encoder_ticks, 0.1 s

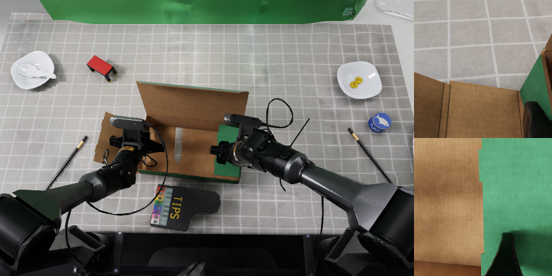R joints 49 93 -58 -7 44 61, 232 -51 76, 22 15 -97, -10 -98 -17, 51. L joints -32 87 -22 -45 -25 27, 311 193 46, 75 -9 -66, -12 -99 0, 2. Camera 2 2 856, 34 2 -94, 2 -100 -2
2605,3101,1392,1973,2550,2737,51,1686,3035,1798,1534,1768,2352,2

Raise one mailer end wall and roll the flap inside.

2606,3114,1399,1973,2555,2749,52,1686,3035,1798,1534,1768,2352,0
